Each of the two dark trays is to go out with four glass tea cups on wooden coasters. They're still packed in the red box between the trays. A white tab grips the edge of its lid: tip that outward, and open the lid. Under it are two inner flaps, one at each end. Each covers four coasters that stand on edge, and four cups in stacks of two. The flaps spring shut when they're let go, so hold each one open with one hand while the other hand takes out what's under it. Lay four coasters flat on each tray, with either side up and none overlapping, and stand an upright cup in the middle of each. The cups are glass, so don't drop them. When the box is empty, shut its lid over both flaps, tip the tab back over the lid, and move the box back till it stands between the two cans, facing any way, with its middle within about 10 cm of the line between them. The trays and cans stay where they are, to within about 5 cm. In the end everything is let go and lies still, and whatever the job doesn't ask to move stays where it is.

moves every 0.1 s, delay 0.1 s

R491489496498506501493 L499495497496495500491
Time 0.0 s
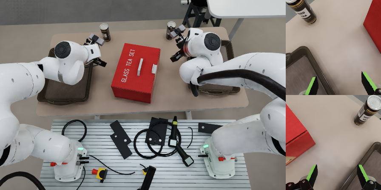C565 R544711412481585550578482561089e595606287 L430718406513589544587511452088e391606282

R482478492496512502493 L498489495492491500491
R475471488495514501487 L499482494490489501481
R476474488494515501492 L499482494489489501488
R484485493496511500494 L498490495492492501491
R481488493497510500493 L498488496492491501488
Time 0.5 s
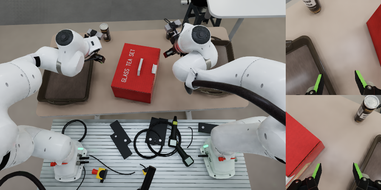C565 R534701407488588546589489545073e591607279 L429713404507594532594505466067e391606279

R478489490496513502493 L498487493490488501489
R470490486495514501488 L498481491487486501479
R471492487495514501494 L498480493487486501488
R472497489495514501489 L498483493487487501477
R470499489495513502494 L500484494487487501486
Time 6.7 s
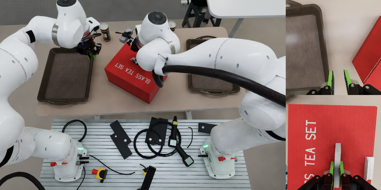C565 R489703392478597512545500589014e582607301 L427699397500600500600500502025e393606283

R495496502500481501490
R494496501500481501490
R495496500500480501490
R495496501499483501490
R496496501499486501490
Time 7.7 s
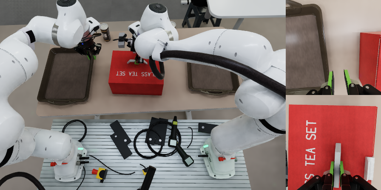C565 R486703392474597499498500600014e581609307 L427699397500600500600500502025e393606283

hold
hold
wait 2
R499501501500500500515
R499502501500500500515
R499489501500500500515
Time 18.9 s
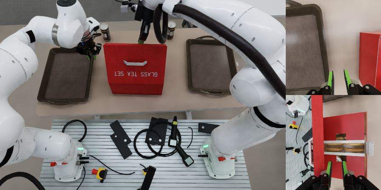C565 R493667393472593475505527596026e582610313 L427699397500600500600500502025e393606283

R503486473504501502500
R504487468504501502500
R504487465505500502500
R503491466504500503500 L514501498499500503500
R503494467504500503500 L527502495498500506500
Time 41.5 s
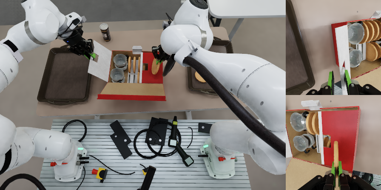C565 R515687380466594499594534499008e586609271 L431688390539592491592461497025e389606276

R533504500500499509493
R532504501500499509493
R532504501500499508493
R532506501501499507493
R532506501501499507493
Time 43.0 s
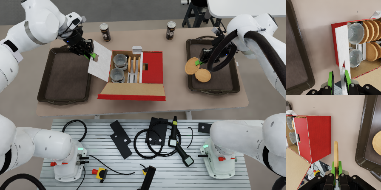C565 R566698384438579498579562502008e596608272 L431688390539592491592461497025e389606276

R533510503500499504493
R533510503500499504493
R532510503500499504493
R532510502500499504493
R533510502500499504493
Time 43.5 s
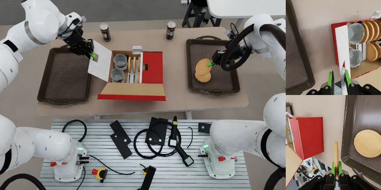C565 R583704386433574497574567502008e599606281 L431688390539592491592461497025e389606276

R533510503500499504493
R532510503500499504493
R533510503500499504493
R533510503500499504493
R533510503500499504493
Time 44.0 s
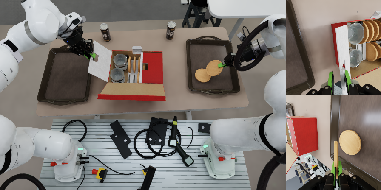C565 R600709387428569497569572503008e602606294 L431688390539592491592461497025e389606276

R531513503500499504493
R528514503500500504493
R517509502
R509511502
R504514502501499501493
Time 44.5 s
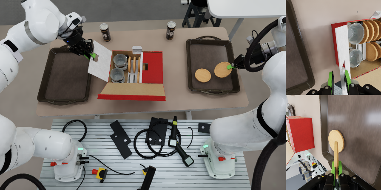C565 R613715388424565496565576503008e606608308 L431688390539592491592461497025e389606276

R506518502
R506516502
R503505502
R501504501
R500506501
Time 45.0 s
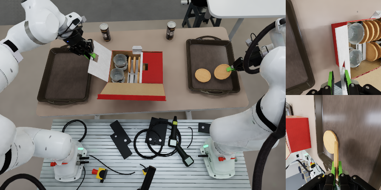C565 R615721389424565495565576504008e607609313 L431688390539592491592461497025e389606276

R500509500
R500509501
R500508501
R500508501
R500506501
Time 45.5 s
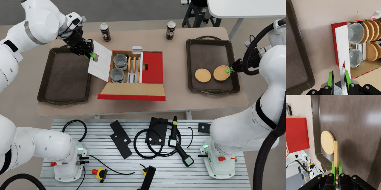C565 R615725389424565495564576504008e607610315 L431688390539592491592461497025e389606276

R500503501
hold
hold
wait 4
R500501500500500501540
R500502500500500501540
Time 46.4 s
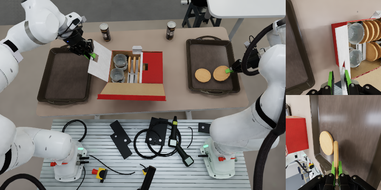C565 R615726389424565496564576504009e607610316 L431688390539592491592461497025e389606276

R501503500499500500540
R502503501500500500531
R510502501500500500521
R518503500500500500512
R518493500
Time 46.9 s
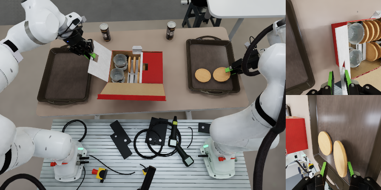C565 R617727389424564496564577504049e608610316 L431688390539592491592461497025e389606276

R512482500
R494466501499500497500
R481457501499501495500
R463459501500501491495
R456468502500501488495
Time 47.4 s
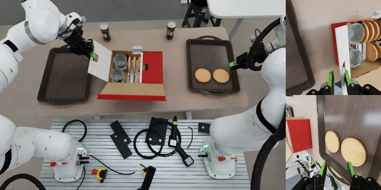C565 R616713390426568497567574503050e606608308 L431688390539592491592461497025e389606276

R455477502499501488493
R459477503499501489500
R467482502499501491495
R469487502500501492500
R469492502500501493500
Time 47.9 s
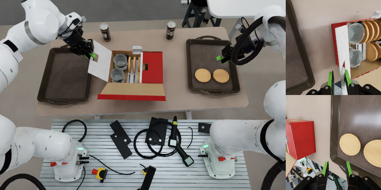C565 R595701392440580497580560502041e600606286 L431688390539592491592461497025e389606276

R469493503500502493500
R468496502499501492495
R467499503500501492495
R467502503500501493495
R467502503500502493500
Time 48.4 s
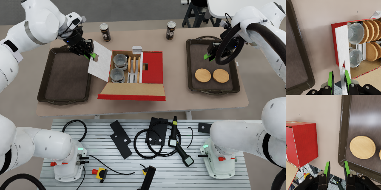C565 R578698393451587498587549501035e597606279 L431688390539592491592461497025e389606276

R468501502500501492500
R467501503500501492500
R467501503500501493495
R468501504500501493495
R468501505500501493495
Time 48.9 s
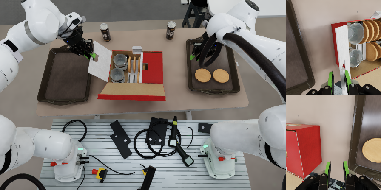C565 R560699394462593499593538500030e594607279 L431688390539592491592461497025e389606276

R467501505499501492500
R467501504499501492500
R467500505500501493500
R468500505500501493495
R468501505500501493495
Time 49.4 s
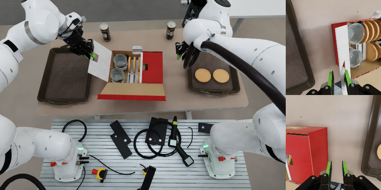C565 R543700395474597499597526499026e591606283 L431688390539592491592461497025e389606276

R466501505500501493500
R467501505500501494500
R468501505500501495500
R467501506500501495500
R467501505500501495500
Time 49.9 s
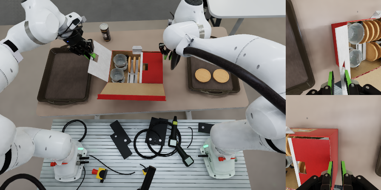C565 R526701397484599500599516498022e587606292 L431688390539592491592461497025e389606276

R466501505500501496500
R467500504500501496500
R468501505500501496500
R467501505500501496500
R467501505500500496500
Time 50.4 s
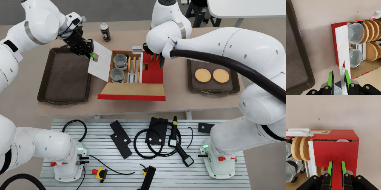C565 R508702398491600500600509497022e583608303 L431688390539592491592461497025e389606276

R467501505500500495500
R467500505500501495500
R480500504
R484500504
R485500503500501498500
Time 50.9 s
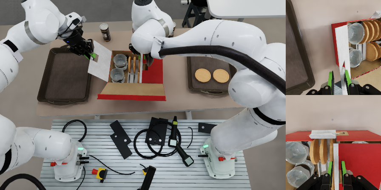C565 R493702399496600500600504496022e579612316 L431688390539592491592461497025e389606276

R480501502
R486501502500500497500
R492502503
R493503501
R492505501
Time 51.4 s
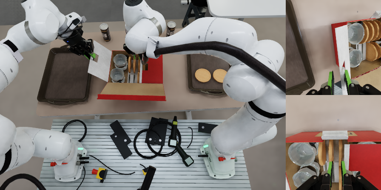C565 R487703400499600500600501496022e576614322 L431688390539592491592461497025e389606276

R494504503
R494503502
R494504501
R494504502
R495502502
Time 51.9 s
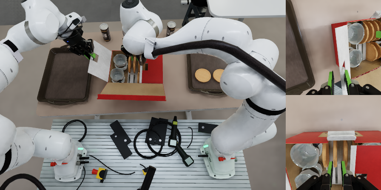C565 R483706400499600500600501496022e575616324 L431688390539592491592461497025e389606276

R498500502
hold
hold
hold
hold
hold
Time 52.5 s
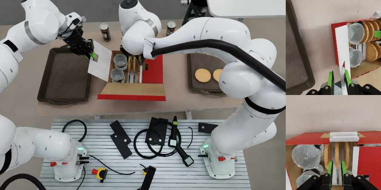C565 R483706400499600500600501496022e574616325 L431688390539592491592461497025e389606276

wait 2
R500510500
R500520500
R500526500500500500500
R499524501
R500512500500501500479
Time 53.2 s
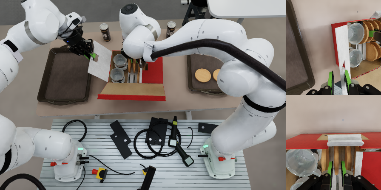C565 R483713400500600500600500496022e574617327 L431688390539592491592461497025e389606276

R499504500500501500479
R500499500500500500482
R500499500500500500492
R501482500500500500493
R500464500500500500493
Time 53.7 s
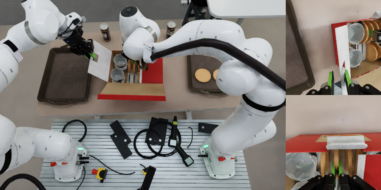C565 R483715401500600500600500495008e573618327 L431688390539592491592461497025e389606276

R500446499500499500493
R500443497
R502446499
R504446500499500501493
R514460503500501504493
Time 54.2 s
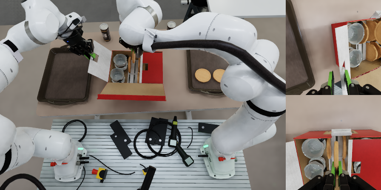C565 R483688401500600501600500495008e575615321 L431688390539592491592461497025e389606276

R525474505500502507493
R533493506501502509493
R532501505502502509493
R531505504502502509493
R532505506502502509493
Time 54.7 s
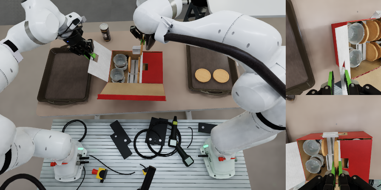C565 R496679404488599503599512492008e582609310 L431688390539592491592461497025e389606276

R532504507501501510493
R531505506502501509493
R531504506502502509493
R532503505502502509493
R532504505502502510493
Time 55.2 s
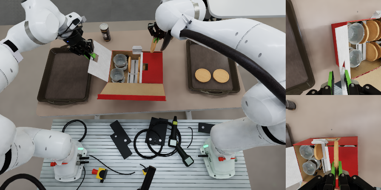C565 R513681409473596506595528488008e587607299 L431688390539592491592461497025e389606276

R532504507502502510493
R532505506502502509493
R531504506502502509493
R531505506502502508493
R531507506502502508493
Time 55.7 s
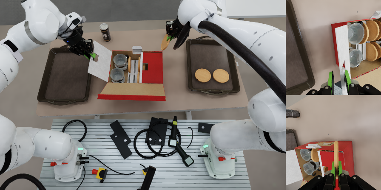C565 R530682413458590509589543485008e590606292 L431688390539592491592461497025e389606276

R531509507502502508493
R531511507502502508493
R530513506502501507493
R528513506502501506493
R528515507501501506493
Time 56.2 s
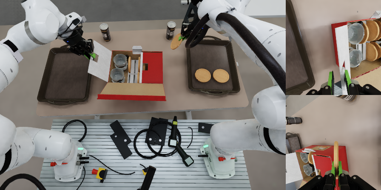C565 R546687416447584513582555484008e593606292 L431688390539592491592461497025e389606276

R528517507501501506493
R528518507501501506493
R527517506502502505493
R527516506502501505493
R527517507502501506493
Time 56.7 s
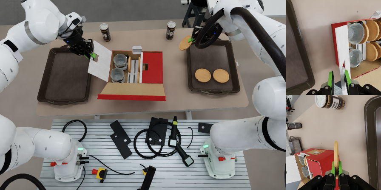C565 R560696420440578516576562483008e595606297 L431688390539592491592461497025e389606276

R528517507501501506493
R528517507501501505493
R527515507501501505493
R527516508501501506493
R528517508501501506493
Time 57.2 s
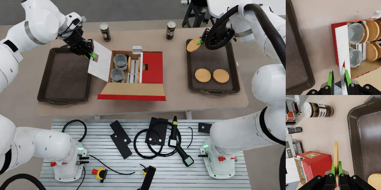C565 R575705423433572518570569482008e598607305 L431688390539592491592461497025e389606276

R528517508502502506493
R526518507502502505493
R522520506501501504493
R512513505
R506513504501500502493
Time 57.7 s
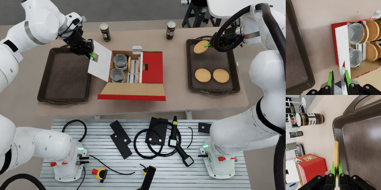C565 R587714427428566520564575481008e600609315 L431688390539592491592461497025e389606276

R504513501
R506518500
R505515502
R502506503
R501505502
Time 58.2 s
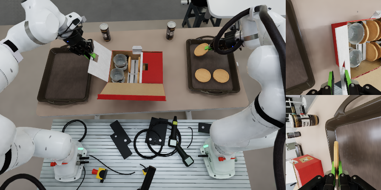C565 R590721427427565521563576482008e601611321 L431688390539592491592461497025e389606276

R501507501
R501509501
R500508500
R500507501
R500508501
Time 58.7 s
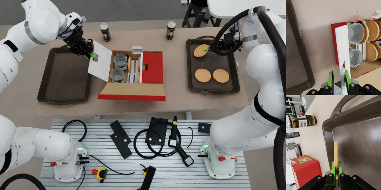C565 R590724427427565521562576482008e601612323 L431688390539592491592461497025e389606276

R500506501
hold
hold
hold
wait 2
R500500499500500501540
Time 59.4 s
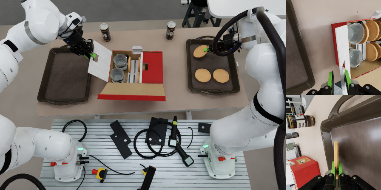C565 R590726428427565521562576482008e601613324 L431688390539592491592461497025e389606276

R501501499500500501540
R501502499500500501540
R502504500500500500531
R509504498500500500521
R518504495500500500512
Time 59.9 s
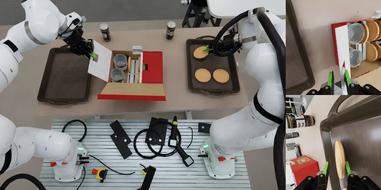C565 R590727427427565521562576482043e601612324 L431688390539592491592461497025e389606276

R518494495
R511484496
R493467497499499497500
R481458494498498493500
R465460492497497488493
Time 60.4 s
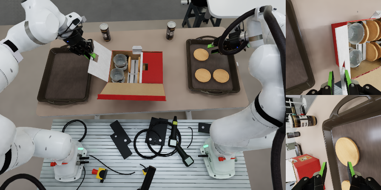C565 R594718426428566521564575482051e602611319 L431688390539592491592461497025e389606276

R457469491496497485493
R454476490496497484490
R456473490497497484495
R465476491497497487494
R471483493497498489500
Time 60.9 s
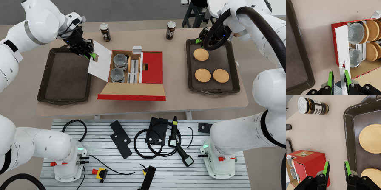C565 R572701421446583514582556485038e596606300 L431688390539592491592461497025e389606276

R474490495497498491494
R471489495498498490500
R469492494498498490494
R470495494498498490500
R470500495498498491495
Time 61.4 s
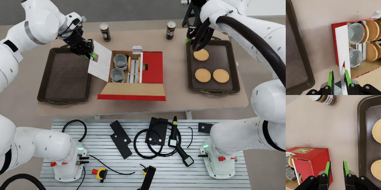C565 R556695417461592509591540487030e594606295 L431688390539592491592461497025e389606276

R469501496498498490500
R468503496498499490495
R468503496497499491500
R469502495498498492500
R470501495498498492500
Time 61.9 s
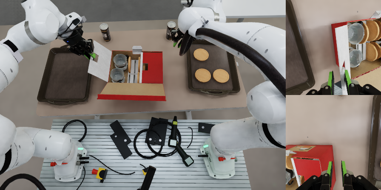C565 R539696413476597505596524490023e590606298 L431688390539592491592461497025e389606276

R469501495498499493500
R468501495498500494500
R469501497499500495500
R468502495499499496500
R468501495499499496500
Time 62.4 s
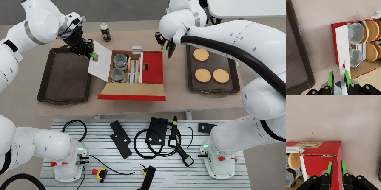C565 R522697410486599503599514492023e587607304 L431688390539592491592461497025e389606276

R469501495499500496500
R468501496499500496500
R468501495499500497500
R468501496499500497500
R468501496499500496500
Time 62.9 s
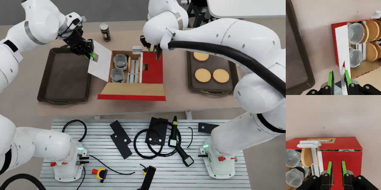C565 R505697406491600502599509494023e582609311 L431688390539592491592461497025e389606276

R468501495499500496500
R468501496499500496500
R469501496499499496500
R469501496500499496500
R481501499
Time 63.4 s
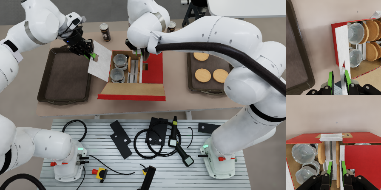C565 R488698402497600500600503495023e577613319 L431688390539592491592461497025e389606276

R486504500
R487507500499501498500
R482509498
R487506500
R495505502
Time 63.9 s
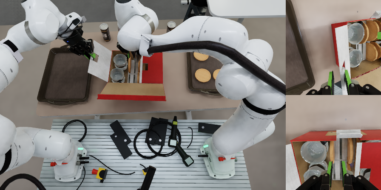C565 R479701400499600500600501495023e572617325 L431688390539592491592461497025e389606276

R498507501
R497510501
R497509502
R497507502
R497507501
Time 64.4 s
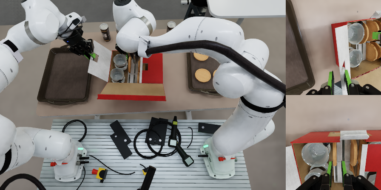C565 R477704400499600500600501495023e570618326 L431688390539592491592461497025e389606276

R497508501
R499505502
R500502502
hold
hold
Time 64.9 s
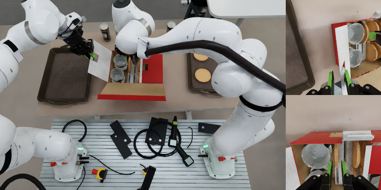C565 R476706400499600500600501495023e570619327 L431688390539592491592461497025e389606276

hold
hold
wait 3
R500510500
R500520500
R500527501
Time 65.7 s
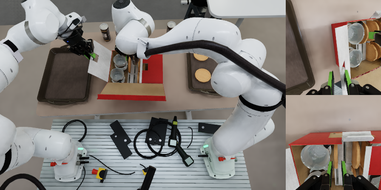C565 R476708401500600500600500495023e569619328 L431688390539592491592461497025e389606276

R500525501
R500513500500499500477
R499504500500499500477
R500499501500500500480
R501499500500500500490
